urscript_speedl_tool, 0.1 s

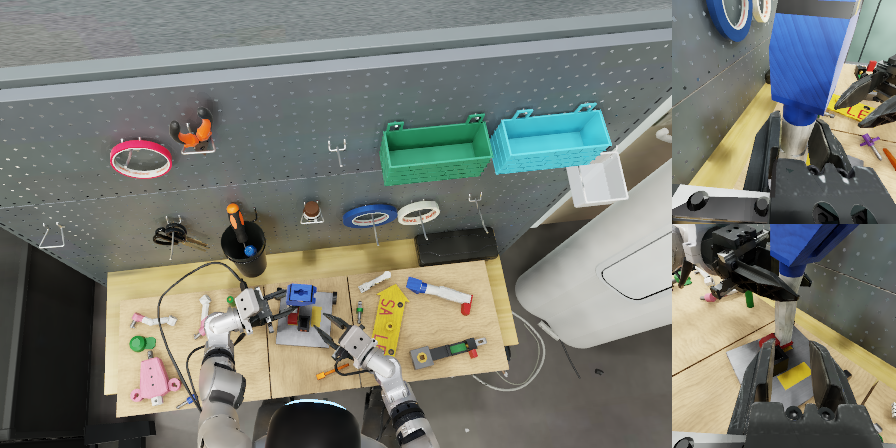R -21 1113 201, -77 18 61, 62 0 79, 28. L -77 1098 250, 92 12 38, 36 15 -92, 24. Camera 1257, 1 93 36, 100 -1 0

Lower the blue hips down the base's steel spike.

speedl(in_tool([0.000, 0.000, 0.000, 0.00, 0.00, 0.00]), a=5) # right
rq_move(170) # right
speedl(in_tool([-0.012, 0.011, 0.000, 0.11, -0.10, -0.04]), a=5) # left
rq_move(255) # left
